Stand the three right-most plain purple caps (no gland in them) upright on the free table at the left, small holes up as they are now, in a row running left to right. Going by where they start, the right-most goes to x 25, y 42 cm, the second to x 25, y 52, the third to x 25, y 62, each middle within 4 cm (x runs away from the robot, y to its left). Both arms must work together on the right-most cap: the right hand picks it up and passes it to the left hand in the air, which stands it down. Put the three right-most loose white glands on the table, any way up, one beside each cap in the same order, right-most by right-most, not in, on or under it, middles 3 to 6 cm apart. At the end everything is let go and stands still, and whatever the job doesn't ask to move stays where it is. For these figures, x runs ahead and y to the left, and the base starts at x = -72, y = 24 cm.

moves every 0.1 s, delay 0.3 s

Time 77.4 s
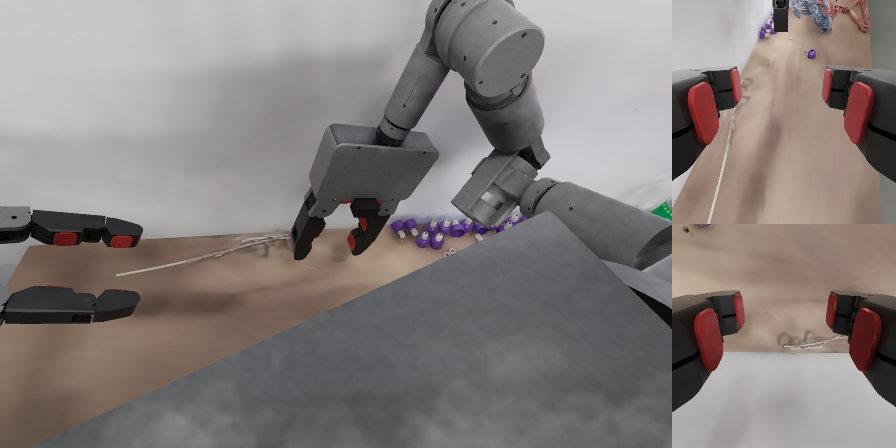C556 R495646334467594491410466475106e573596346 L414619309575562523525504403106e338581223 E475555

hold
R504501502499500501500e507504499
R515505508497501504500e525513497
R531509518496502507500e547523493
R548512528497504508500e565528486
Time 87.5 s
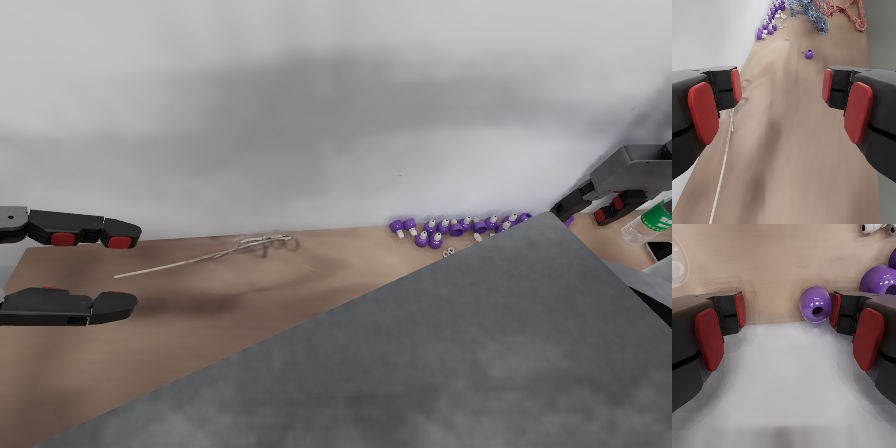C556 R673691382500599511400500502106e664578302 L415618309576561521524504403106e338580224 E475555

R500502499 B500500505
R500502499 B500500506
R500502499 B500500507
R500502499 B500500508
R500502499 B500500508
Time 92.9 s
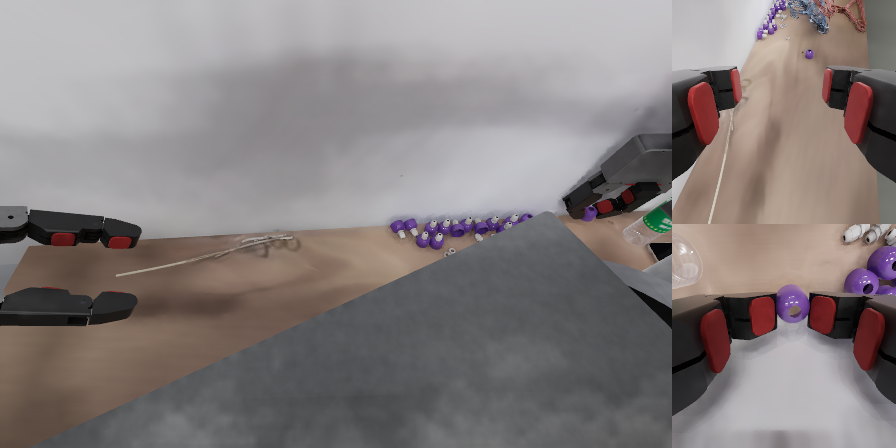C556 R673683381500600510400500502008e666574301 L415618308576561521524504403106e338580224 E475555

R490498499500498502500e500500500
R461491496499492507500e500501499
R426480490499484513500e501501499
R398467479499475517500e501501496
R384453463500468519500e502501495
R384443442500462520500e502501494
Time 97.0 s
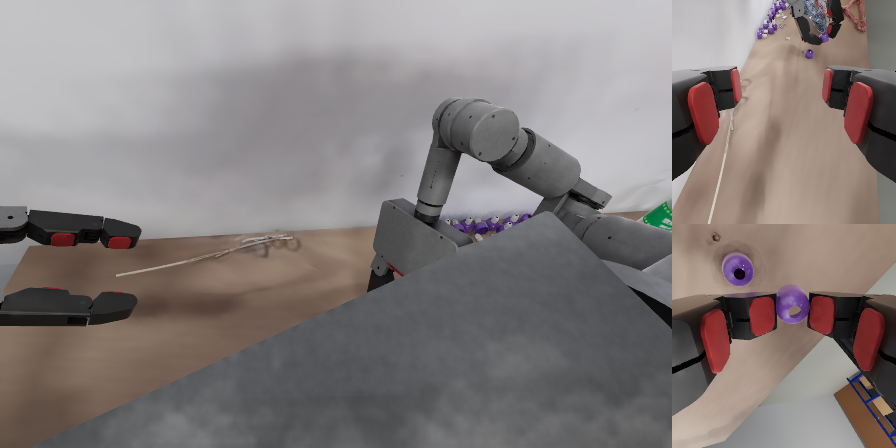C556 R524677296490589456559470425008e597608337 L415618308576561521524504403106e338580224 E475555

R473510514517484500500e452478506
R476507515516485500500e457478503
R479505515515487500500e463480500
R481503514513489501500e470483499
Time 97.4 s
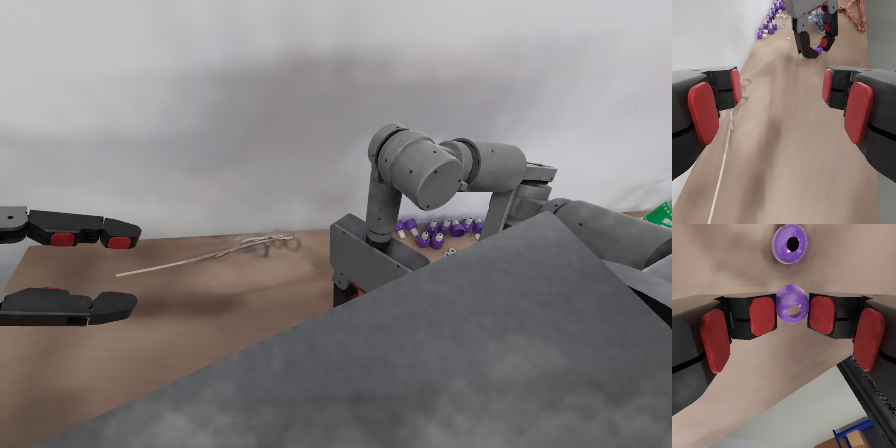C556 R514682299498597474575484436008e577602342 L415618308576561521524504403106e338580224 E475555

R485502512510491501500e477486498
R489501509508494500500e483490498
R494501505505497500500e489494498
R497500502e497498500
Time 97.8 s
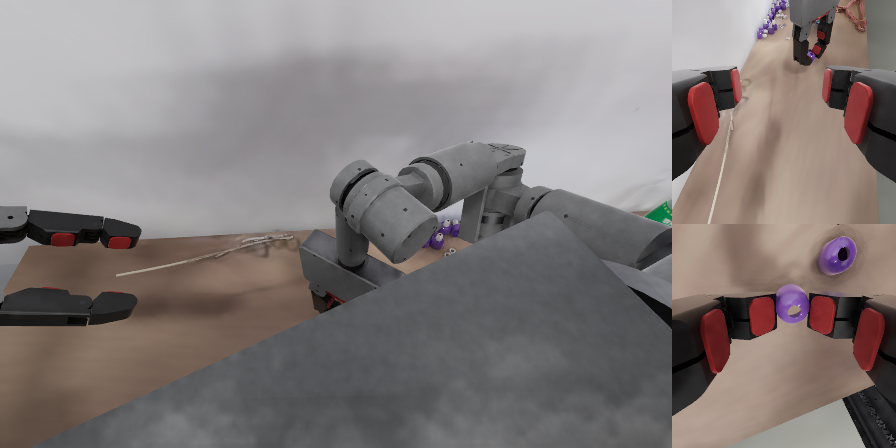C556 R505684306500600495586497449008e562594342 L415618308576561521524504403106e338580224 E475555

hold
hold
hold
hold
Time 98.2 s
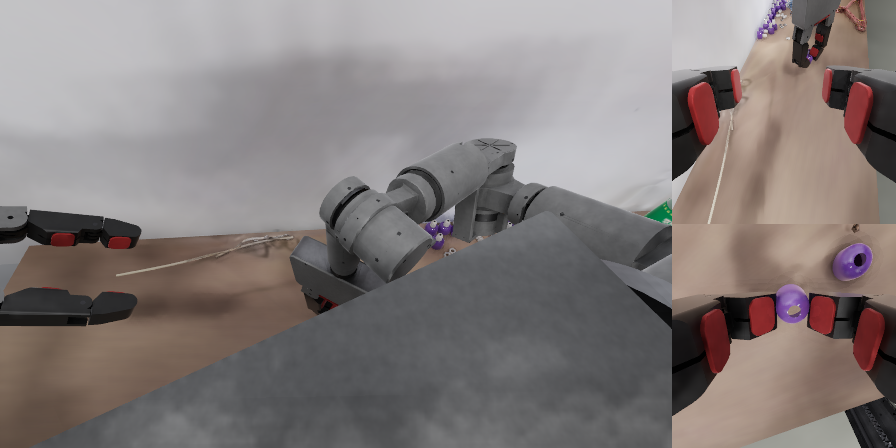C556 R503684307500600500588500452008e559592341 L415618308576561521524504403106e338580224 E475555

R500506500
R500511500
R500513500e505521489
R500512500e505524486
R501510499
R500508499
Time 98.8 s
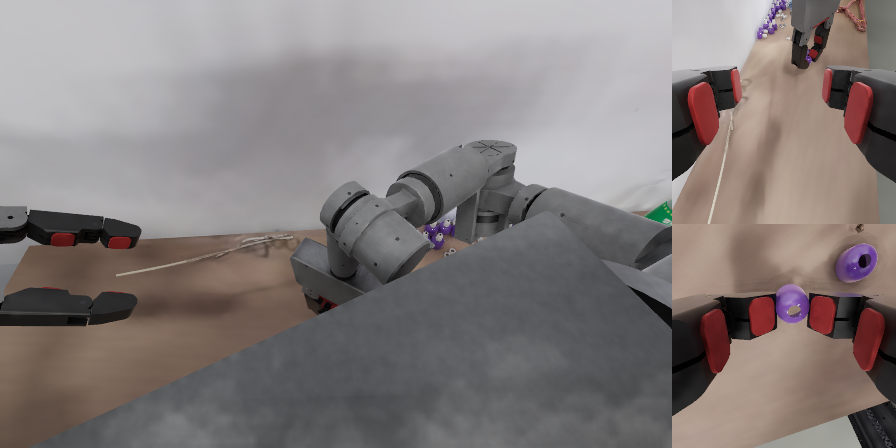C556 R503688308500600500588500452008e560594340 L415618308576561521524504403106e338580224 E475555

R500506500
R500504500e502511492
R500502500500500500540e501511491
R500500499500500500540
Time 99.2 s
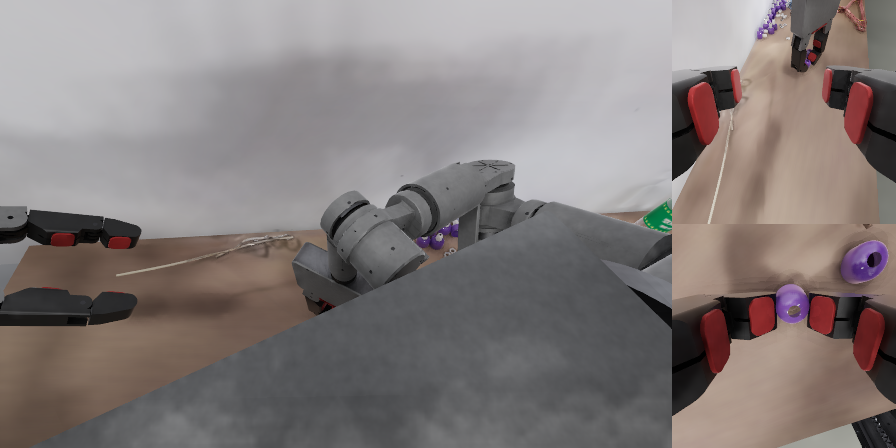C556 R503691307500600500588500452008e561600337 L415618308576561521524504403106e338580224 E475555

R499499499500500500540
R500498500500500500540
R500498500499500500540
R500497500500500500531e500505496
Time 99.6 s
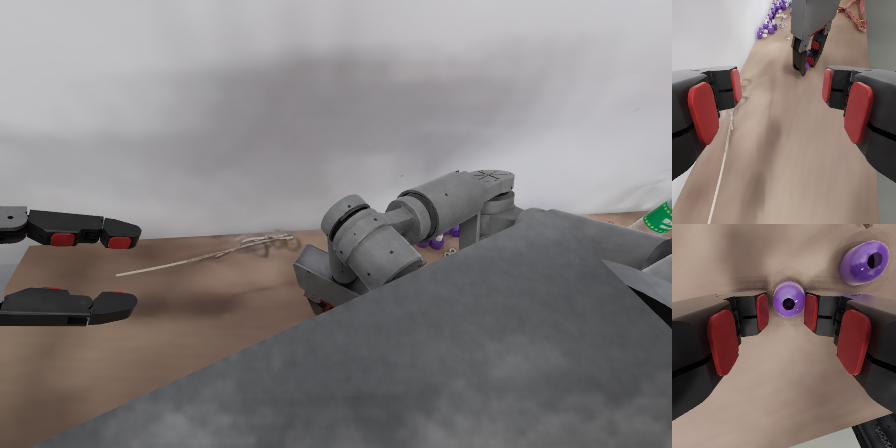C556 R503692307501600500587500452062e561603335 L415618308576561521524504403106e338580224 E475555

R500495500500499500514e498505494
R499494499
R499491499
R500489499
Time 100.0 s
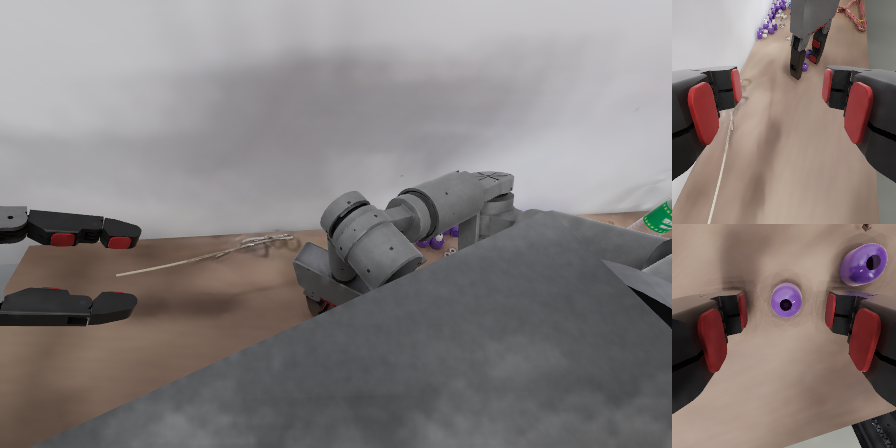C556 R503690308500600501588500452106e561603335 L415618308576561521524504403106e338580224 E475555

R500487500
R500487500
R500487500
R500487500e494500496
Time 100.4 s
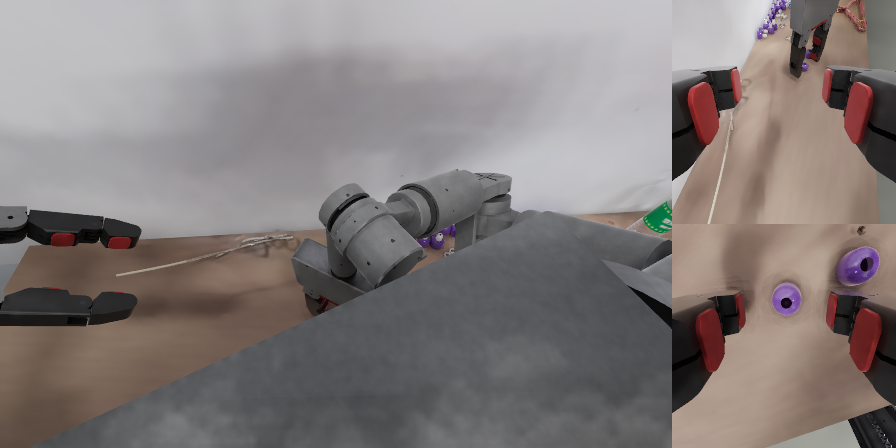C556 R503687308501600500588499452106e560602334 L415618308576561521524504403106e338580224 E475555

R500492500e496502496
R500497499
hold
hold
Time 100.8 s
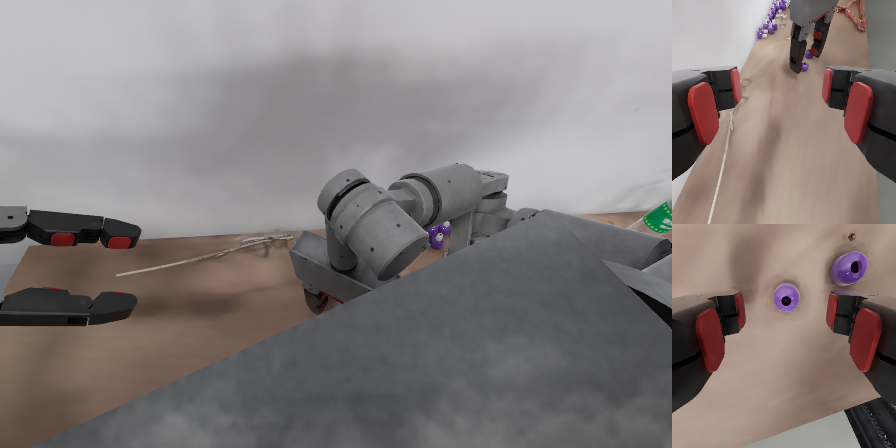C556 R503682308501600500587499452106e558601335 L415618308576561521524504403106e338580224 E475555

R503499502499503500500e505501502
R511496507496509501500e517501509
R520490514492516502500e534501517
R529483521489523502500e548500521
R534476527488528504500e560498521
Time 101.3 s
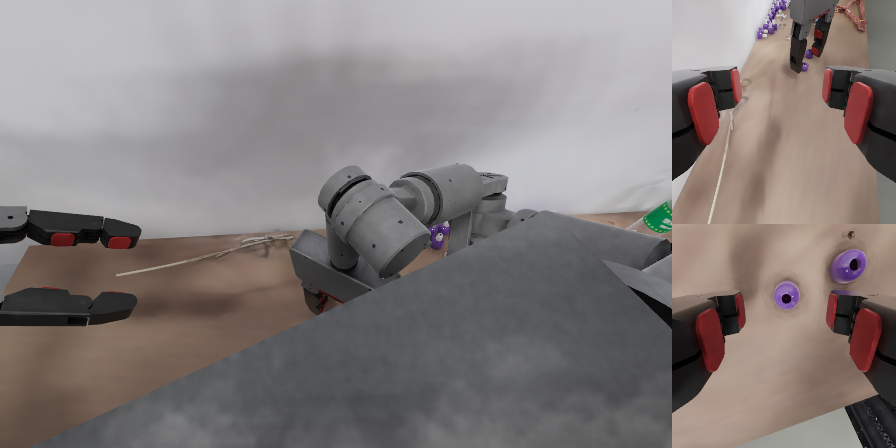C556 R504681309500600498585499447106e562602336 L415618308576561521524504403106e338580224 E475555

R537468533490530506500e569496518
R538462536492531507500e573492513
R539460536493529508500e572489506
R537460535496526508500e567487500
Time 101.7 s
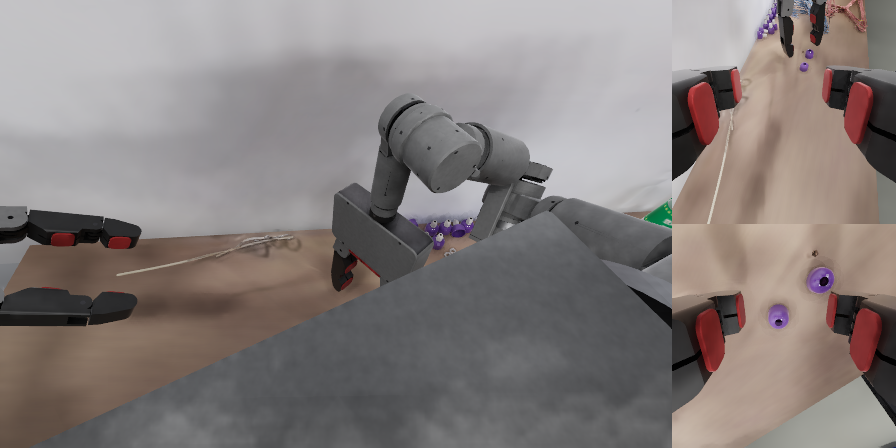C556 R518671319490598483560492420106e584601343 L415618308576561521524504403106e338580224 E475555

R534464530499522507500e556487496
R527472521500517505500e542489494
R517483512500510503500e525492496
R507493505500503501500e509497498
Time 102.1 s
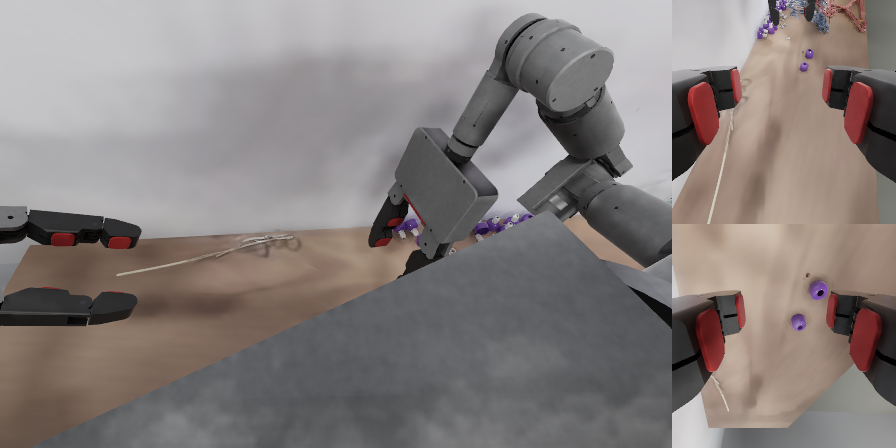C556 R533655334473595484526492404106e610597345 L415618308576561521524504403106e338580224 E475555

R501498501
hold
hold
hold
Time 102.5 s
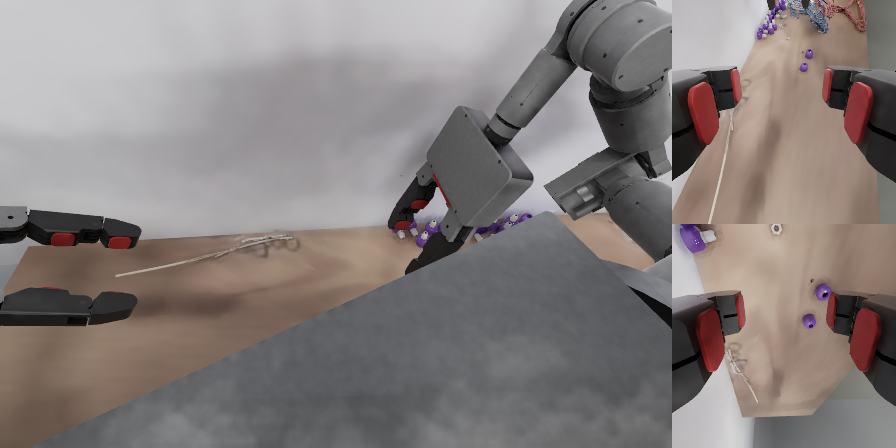C556 R537651337469594487518492402106e619595343 L415618308576561521524504403106e338580224 E475555

R503501499499501500500e503500499
R511503500497504499500e511498496
R521505499495508497500e522495493
R531507499493512496500e532491488
R540508498492515495500e541487482
R547507497490518494500e547482476
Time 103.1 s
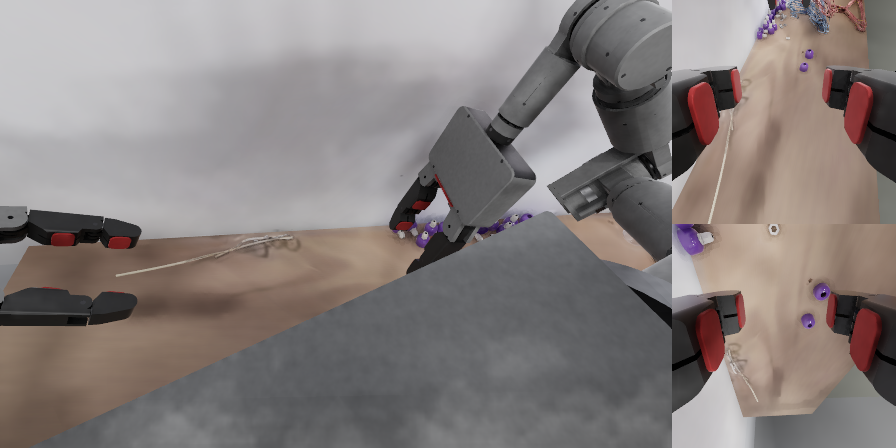C556 R541651337470594485513489401106e624593341 L415618308576561521524504403106e338580224 E475555

R551504496489521494500e550477471
R553501495490524494500e551472465
R555498495490525494500e549466460
R554493496491526494500e544460458
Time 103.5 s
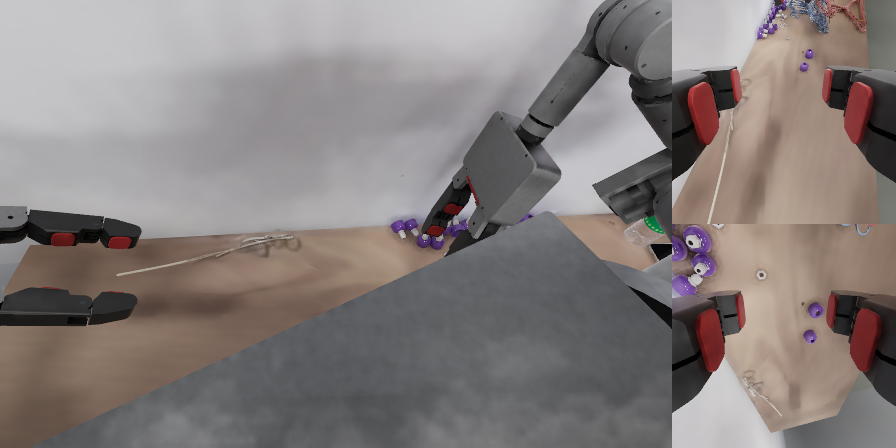C556 R557654336472594480491477403106e638588334 L415618308576561521524504403106e338580224 E475555

R552489498493527494500e538455456
R549486499494527494500e531452456
R546484501495525494500e523451457
R541482503497524495500e516452460
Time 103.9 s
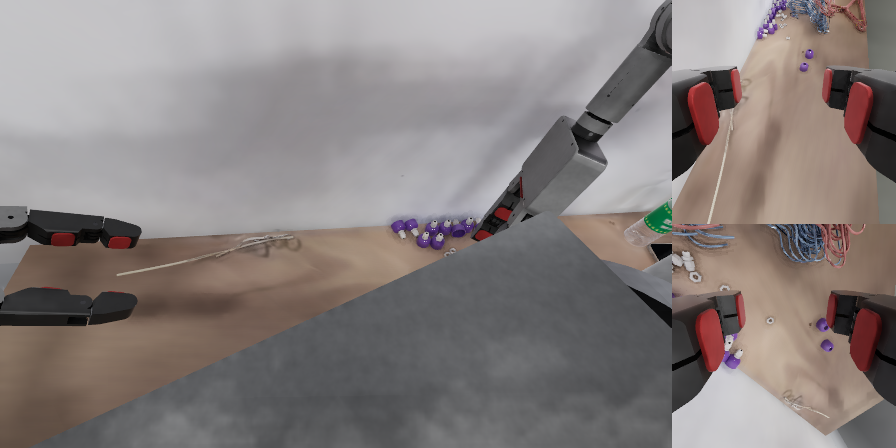C556 R581652334473594478451467420106e658571316 L415618308576561521524504403106e338580224 E475555

R536480505499522495500e511456462
R531481506500519495500e505460469
R525485504500515496500e501467475
R517488504500510498500e499476481
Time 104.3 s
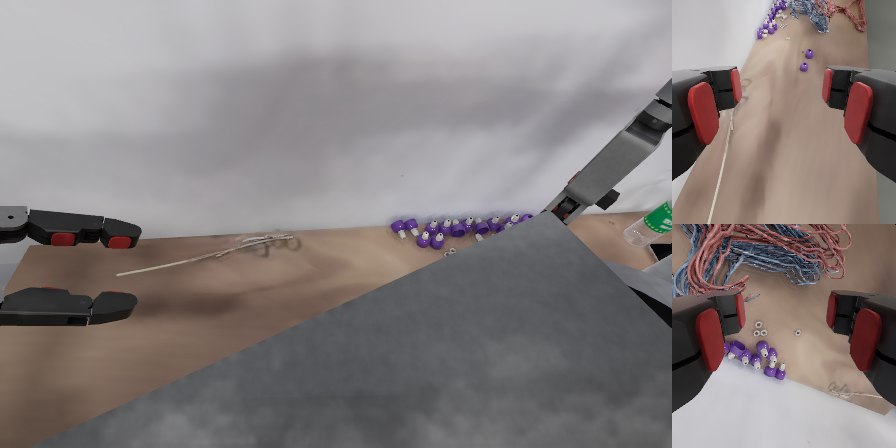C556 R597646334473595482427467440106e666555302 L415618308576561521524504403106e338580224 E475555

R510492502500506499500e499486489
R504498500e500495495
hold
hold
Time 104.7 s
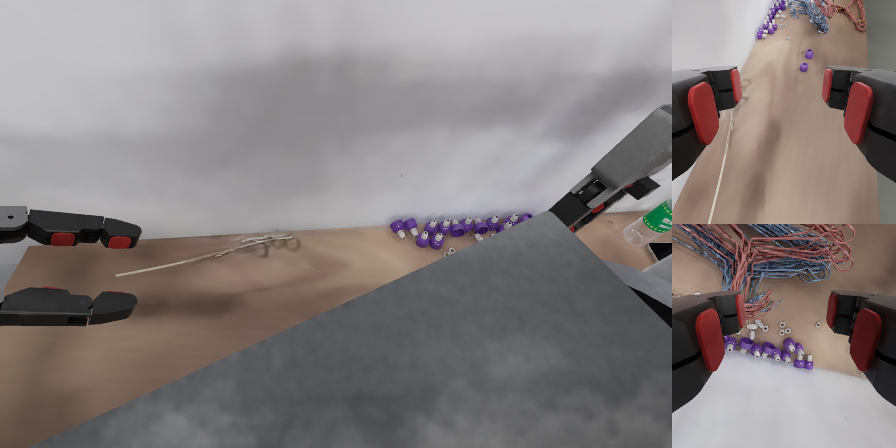C556 R607639337475596488414472457106e667542292 L415618308576561521524504403106e338580224 E475555

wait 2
R502504508501502500500e500500501
R510517530502509499500e499502506
R526534555503516498500e498505513
R548551571505521495500e498508517
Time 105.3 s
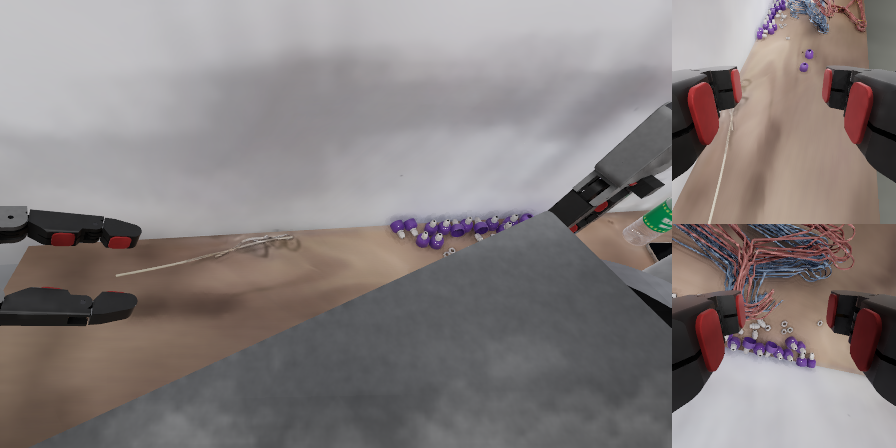C556 R607640337474596488414471458106e667541292 L415618308576561521524504403106e338580224 E475555

R571563572506522490500e497510518
R589566563506520487500e497511519
R594561547505516485500e497512517
R583548531504511486500e497510513
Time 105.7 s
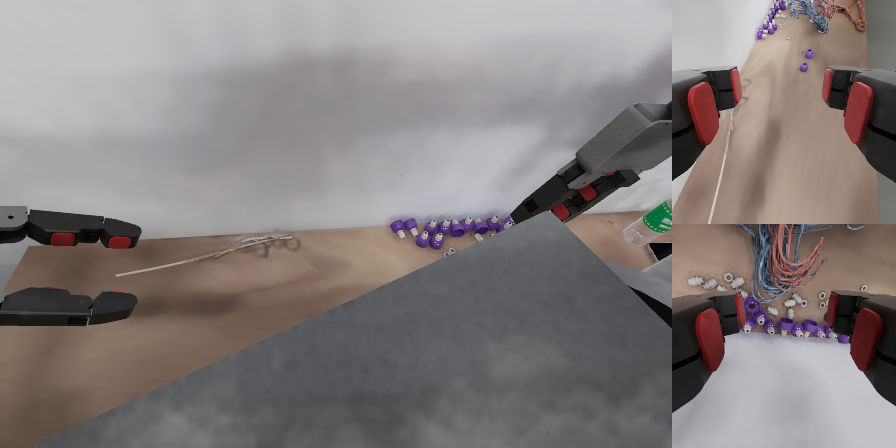C556 R625659365480598502404480482106e666544297 L415618308576561521524504403106e338580224 E475555

R554529516503505491500e498506507
R522511505501501496500e499502502
R504501502
hold
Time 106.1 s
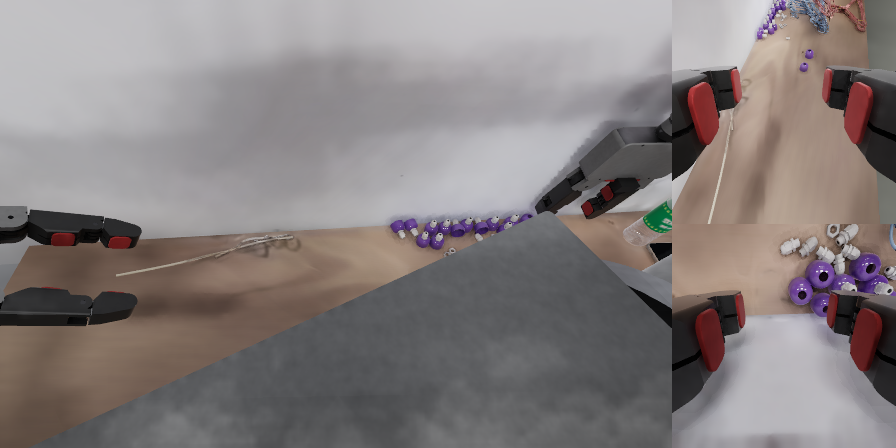C556 R656678378498600509400498497106e665548303 L415618308576561521524504403106e338580224 E475555

hold
hold
R500503499500503500500
R499506498500506500500
